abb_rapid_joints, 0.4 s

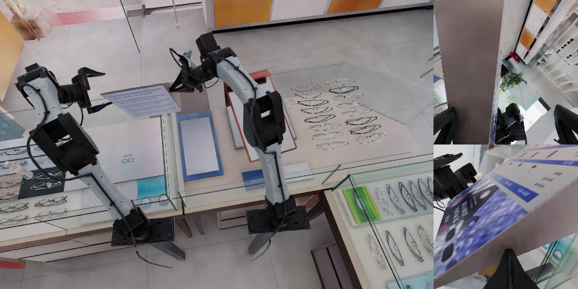R joints 22 126 120 -51 -58 23, 426 92 434, -5 89 -45, 26 -42 -87, 0. L joints 31 122 116 -74 60 -56, 449 331 431, 52 -70 -49, 77 14 62, 98. Camera -177 -27 1090, 49 -2 -87, -8 -100 -2
T_ROB_R: MoveAbsJ [21.8,126.4,120.0,-51.1,-58.1,23.3], vmax, fine, tool0;
T_ROB_R: g_MoveTo 0.0;
T_ROB_L: MoveAbsJ [31.2,122.1,116.5,-74.4,60.1,-56.2], vmax, fine, tool0;
T_ROB_L: g_MoveTo 98.2;

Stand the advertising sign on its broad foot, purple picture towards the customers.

T_ROB_R: MoveAbsJ [20.7,134.8,129.8,-51.7,-56.2,40.1], vmax, fine, tool0;
T_ROB_L: MoveAbsJ [30.4,128.2,120.1,-62.5,64.2,-86.4], vmax, fine, tool0;
